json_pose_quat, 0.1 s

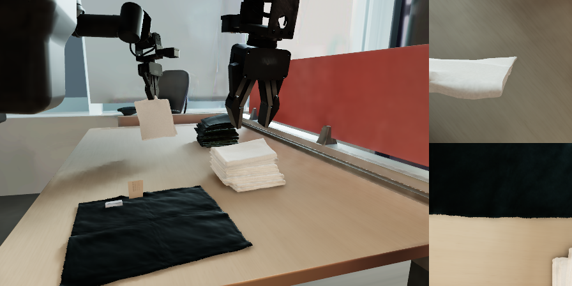R 360 -193 227, -3 22 -98, 100 9 -2, 46. L 247 484 230, 2 -17 -99, -68 -73 11, 9. Camera 163 -649 296, 27 94 -22, 96 -28 0
{"right": {"position": [0.360, -0.193, 0.227], "rotation": [0.087, -0.673, -0.731, -0.069], "gripper": 0.046}, "left": {"position": [0.247, 0.484, 0.230], "rotation": [0.074, 0.928, -0.362, 0.041], "gripper": 0.009}}

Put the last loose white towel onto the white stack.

{"right": {"position": [0.361, -0.193, 0.227]}, "left": {"position": [0.285, 0.451, 0.262], "rotation": [0.084, 0.909, -0.406, 0.042], "gripper": 0.000}}
